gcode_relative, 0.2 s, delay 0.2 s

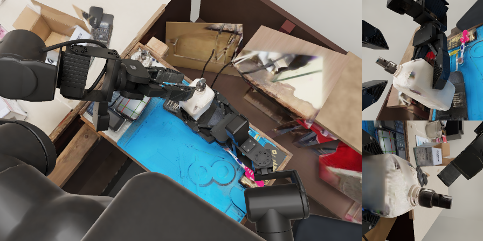R 322 136 119, 16 93 -34, 99 -17 0, 74. L 307 155 238, 57 -62 -54, 31 77 -55, 55. Camera 144 42 870, 14 11 -98, 61 -79 0

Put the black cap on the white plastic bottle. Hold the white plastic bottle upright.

T1 G91 G1 X0.0 Y0.0 Z0.0 A0.0 B0.0 C0.0 S33.3
T2 G91 G1 X1.7 Y-2.0 Z4.6 A1.7 B6.9 C2.9 S56.2
